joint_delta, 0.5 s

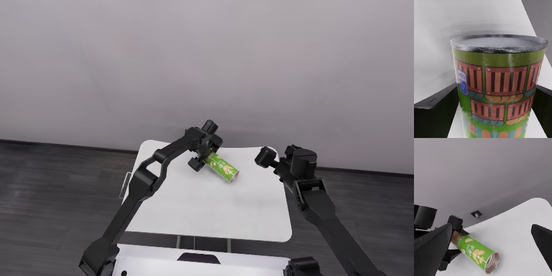R joints 10 62 41 -5 -2 33, 354 -240 276, 88 19 -44, -7 -86 -50, 86. L joints -32 152 130 -49 6 -82, 481 -16 40, 21 -25 -95, 73 -61 32, 65. Camera -69 -21 890, 62 2 -78, 5 -100 1

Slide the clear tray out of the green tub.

R503497461564497550501 L523413364548527514493
